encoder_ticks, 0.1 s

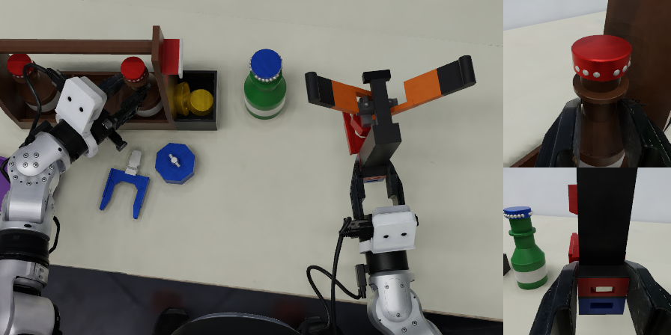R joints -3 -41 32 -21 30 -10 -27, 315 -122 122, 98 22 2, 22 -98 0, 30. L joints -33 45 -13 31 -38 -3 -40, 403 190 93, 80 -57 -20, -58 -81 0, 24. Camera 80 3 967, 25 3 -97, 11 -99 0
2012,1580,2416,1805,2385,1938,1739,30,1668,2555,1897,2406,1614,2010,1589,24

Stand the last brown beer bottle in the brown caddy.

2012,1580,2416,1805,2385,1938,1739,0,1667,2553,1894,2404,1615,2015,1593,0
